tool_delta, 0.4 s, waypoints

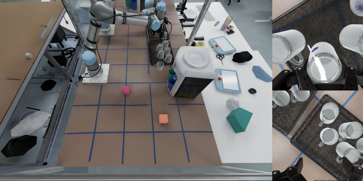R 205 816 1078, 4 100 7, 66 3 -75, 87. L 242 928 1458, 1 100 0, -39 0 -92, 66. Camera 1004, -2 88 48, 100 2 0

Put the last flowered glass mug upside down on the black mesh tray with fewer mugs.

R496505502499495501501 L500500506500500500460
